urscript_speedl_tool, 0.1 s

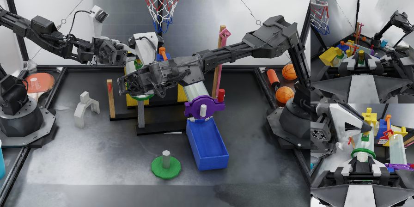R -41 511 785, -22 64 73, 96 1 28, 38. L -51 446 860, 88 29 37, 43 -19 -88, 17. Camera 729, 0 59 81, 100 0 0

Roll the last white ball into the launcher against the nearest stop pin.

speedl(in_tool([0.000, 0.000, 0.000, 0.00, 0.00, 0.00]), a=5) # right
rq_move(153) # right
speedl(in_tool([-0.004, 0.001, 0.001, -0.04, -0.05, -0.01]), a=5) # left
rq_move(255) # left
